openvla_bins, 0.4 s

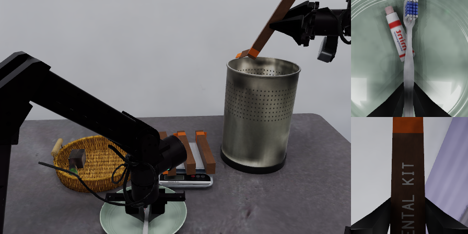R 239 -226 755, -89 -14 44, -41 65 -64, 35. L -67 234 735, -3 78 62, 100 1 3, 9. Camera 545, 0 -91 -42

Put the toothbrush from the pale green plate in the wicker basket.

140 122 143 120 132 138 86 127 121 125 128 128 128 0
